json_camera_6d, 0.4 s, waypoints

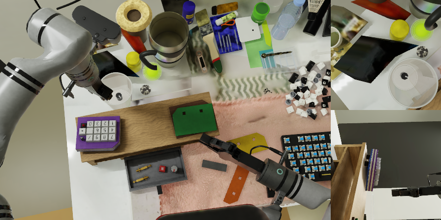R 90 67 811, -88 -46 13, 0 -27 -96, 17. L -158 -42 852, 1 22 98, 86 49 -12, 28. Camera 989, 0 -27 -96
{"right": {"position": [0.090, 0.067, 0.811], "rotation": [-0.476, 0.848, -0.232, -0.004, -0.266, -0.964], "gripper": 0.017}, "left": {"position": [-0.158, -0.042, 0.852], "rotation": [0.509, -0.840, 0.185, 0.861, 0.495, -0.122], "gripper": 0.028}}

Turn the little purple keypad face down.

{"right": {"position": [0.090, 0.067, 0.811], "rotation": [-0.476, 0.848, -0.232, -0.003, -0.265, -0.964], "gripper": 0.018}, "left": {"position": [-0.201, -0.010, 0.821], "rotation": [0.898, -0.416, 0.147, 0.441, 0.840, -0.317], "gripper": 0.029}}
